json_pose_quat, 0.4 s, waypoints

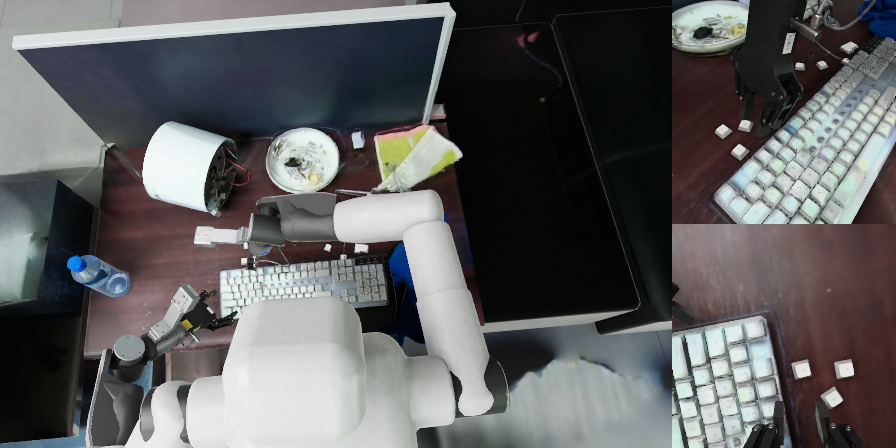R 355 175 56, 6 29 -95, 98 -20 0, 25. L 244 252 49, 49 -57 -65, -76 -65 0, 70. Camera 5 -33 1188, 35 -2 -94, -9 -100 -2
{"right": {"position": [0.355, 0.175, 0.056], "rotation": [0.096, -0.765, -0.626, -0.115], "gripper": 0.025}, "left": {"position": [0.244, 0.252, 0.049], "rotation": [0.172, 0.826, -0.380, 0.379], "gripper": 0.070}}

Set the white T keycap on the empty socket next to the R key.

{"right": {"position": [0.366, 0.205, 0.040], "rotation": [0.106, -0.685, -0.714, -0.103]}, "left": {"position": [0.243, 0.251, 0.049], "rotation": [0.173, 0.827, -0.380, 0.378]}}
